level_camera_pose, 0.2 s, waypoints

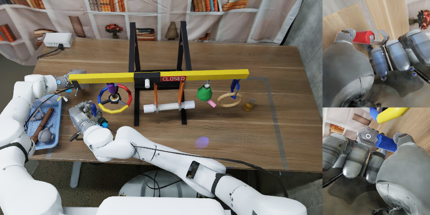R -266 831 465, 26 39 88, 95 5 -30, 19, tips -53 -147 234, -52 -174 233, -27 -142 137, -6 -144 132, 16 -145 128. L -407 971 694, -37 71 60, 85 1 52, 20, tips -46 154 225, -46 184 226, -21 153 128, -1 156 123, 20 157 118. Camera 1015, 0 87 50, 100 0 0
R433708366526539588595505470019t500500500i500500500m500500500r500500500l500500500 L398743423463571560585501552020t500500500i500500500m500500500r500500500l500500500

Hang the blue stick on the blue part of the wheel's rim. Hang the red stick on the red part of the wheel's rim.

R433707369526539588595505470000t500501500 L399743423463571560585501552001
